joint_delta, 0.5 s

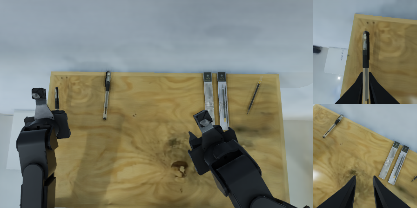R joints -41 51 64 -124 -54 -36 55, 403 -160 162, 56 32 -77, 50 -86 1, 29. L joints 11 -1 -3 97 -2 10 -75, 460 215 41, 54 8 -84, 13 -99 -1, 10. Camera 312 -73 826, 23 2 -97, 3 -100 -1

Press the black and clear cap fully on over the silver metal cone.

R500500500500500500500501 L495506505458507501532490
